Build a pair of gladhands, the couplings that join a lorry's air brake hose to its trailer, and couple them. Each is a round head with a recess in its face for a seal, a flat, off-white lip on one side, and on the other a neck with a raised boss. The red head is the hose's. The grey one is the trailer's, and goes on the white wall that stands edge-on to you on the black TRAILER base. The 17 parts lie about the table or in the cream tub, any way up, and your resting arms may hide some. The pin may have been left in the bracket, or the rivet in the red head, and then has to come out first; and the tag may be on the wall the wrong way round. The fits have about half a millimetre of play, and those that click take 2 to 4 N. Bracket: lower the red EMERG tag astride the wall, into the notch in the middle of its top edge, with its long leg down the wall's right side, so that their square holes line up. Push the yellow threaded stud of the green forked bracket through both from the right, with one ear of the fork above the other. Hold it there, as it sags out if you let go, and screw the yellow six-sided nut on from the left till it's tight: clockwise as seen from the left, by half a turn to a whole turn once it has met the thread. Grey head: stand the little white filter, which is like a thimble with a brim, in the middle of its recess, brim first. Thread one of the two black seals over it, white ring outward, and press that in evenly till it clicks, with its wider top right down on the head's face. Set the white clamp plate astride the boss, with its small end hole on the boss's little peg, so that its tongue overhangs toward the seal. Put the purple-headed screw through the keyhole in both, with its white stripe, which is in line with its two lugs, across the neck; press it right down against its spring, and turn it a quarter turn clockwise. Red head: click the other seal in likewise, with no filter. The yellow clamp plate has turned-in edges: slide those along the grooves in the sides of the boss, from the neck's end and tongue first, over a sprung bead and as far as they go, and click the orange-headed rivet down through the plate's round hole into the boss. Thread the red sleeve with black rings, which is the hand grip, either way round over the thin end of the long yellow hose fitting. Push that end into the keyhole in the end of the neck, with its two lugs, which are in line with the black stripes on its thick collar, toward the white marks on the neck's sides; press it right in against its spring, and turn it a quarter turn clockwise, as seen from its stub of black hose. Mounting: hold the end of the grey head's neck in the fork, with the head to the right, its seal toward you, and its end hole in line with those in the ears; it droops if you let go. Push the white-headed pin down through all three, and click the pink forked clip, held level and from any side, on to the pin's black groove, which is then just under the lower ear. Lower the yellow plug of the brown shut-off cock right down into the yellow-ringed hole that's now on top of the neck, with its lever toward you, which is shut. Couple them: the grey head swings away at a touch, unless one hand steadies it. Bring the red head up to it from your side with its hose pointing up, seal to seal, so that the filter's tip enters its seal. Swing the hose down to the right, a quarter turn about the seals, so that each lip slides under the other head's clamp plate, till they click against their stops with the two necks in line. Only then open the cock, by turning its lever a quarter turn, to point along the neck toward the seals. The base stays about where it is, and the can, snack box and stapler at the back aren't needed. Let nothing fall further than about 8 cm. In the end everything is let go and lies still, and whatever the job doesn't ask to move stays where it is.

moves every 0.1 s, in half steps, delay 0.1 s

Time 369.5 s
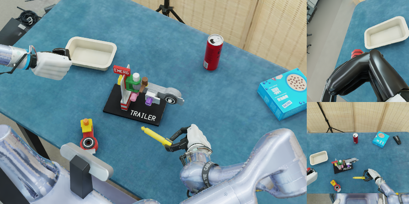C557 R510744374413537532545534582022e557650313 L424730444479558578580557479026e362636384

L569466497533548520490
L568470496533548520490
L569472490532548518490
L569474486531548516490
L568478477531548516490
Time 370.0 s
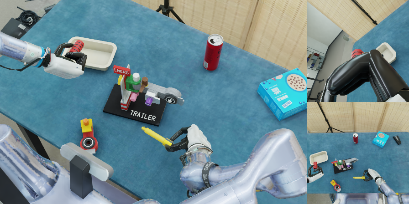C557 R510744374413537533545534582022e557650313 L441722443510530595557577469026e368632389

L568482472531550516490
L566486469531550516490
L564488467532550513490
L560494461532550513490
L556498454529550513490
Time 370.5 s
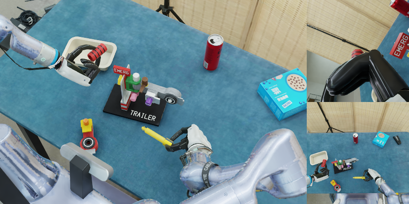C557 R511744374413537533545534582022e557650313 L458718436549507587531591474026e376630393

L553502449529550513490
L552506447529552513490
L546512441528552511490
L540516443528552511490
L533522440528552511490
